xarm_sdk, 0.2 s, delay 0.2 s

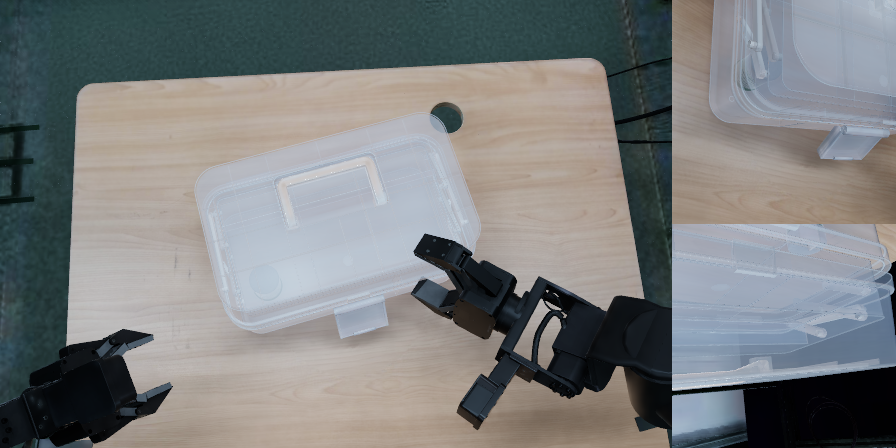R 314 -81 164, 55 82 -18, 24 6 97, 106. L 206 214 180, 32 -51 -80, -93 -33 -16, 49. Camera 149 11 965, 26 -1 -97, -5 -100 0
right.set_servo_cartesian([313.5, -80.5, 164.3, 100.6, -9.3, 144.3])
right.set_gripper_position(847)
left.set_servo_cartesian([205.6, 214.5, 180.1, -168.6, -35.8, -77.0])
left.set_gripper_position(391)

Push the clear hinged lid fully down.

right.set_servo_cartesian([313.6, -80.1, 161.9, 100.5, -9.2, 144.3])
right.set_gripper_position(850)
left.set_servo_cartesian([205.7, 214.7, 179.9, -168.6, -35.8, -77.0])
left.set_gripper_position(402)
